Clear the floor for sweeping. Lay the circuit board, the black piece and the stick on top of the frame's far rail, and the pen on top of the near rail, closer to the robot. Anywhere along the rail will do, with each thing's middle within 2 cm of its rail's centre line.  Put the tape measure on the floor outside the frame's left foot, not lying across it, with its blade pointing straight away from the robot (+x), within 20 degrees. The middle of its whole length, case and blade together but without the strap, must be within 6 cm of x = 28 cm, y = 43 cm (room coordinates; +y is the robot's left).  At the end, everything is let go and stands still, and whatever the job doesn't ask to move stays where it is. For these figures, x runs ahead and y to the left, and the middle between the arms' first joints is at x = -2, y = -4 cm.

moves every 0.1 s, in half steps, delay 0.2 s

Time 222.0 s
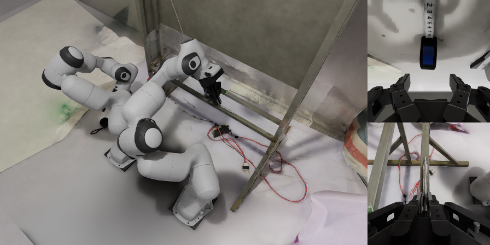C554 R546752456546581463439499421013e461705374 L383823492449557436578500438064e369702465

R496504501
hold
hold
hold
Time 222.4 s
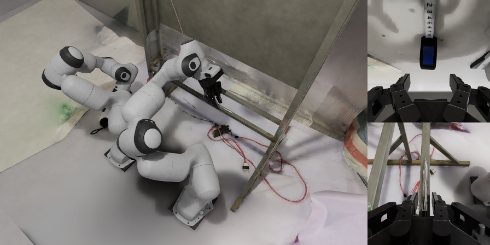C554 R545753456546581464439499421024e461705373 L383823492449557436578500438064e369702465

hold
hold
hold
R503488496
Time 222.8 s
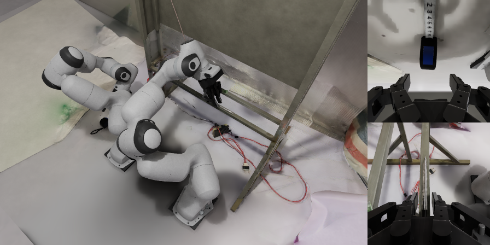C554 R545753456546581464438500421024e461705373 L383823492449557436578500438064e369702465

R505476495
R515464478500502500500
R523454463498506500500
R534464438496508497500
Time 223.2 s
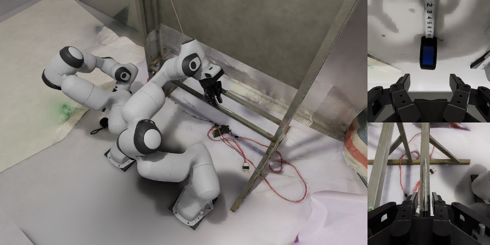C554 R546752456545582465437501422024e461705373 L383823492449557436578500438064e369702465

R543476417494510497500
R544490411493510495500
R545500405491512495500 L506492501503498496464
R547504405491512493500 L510482501507496495464
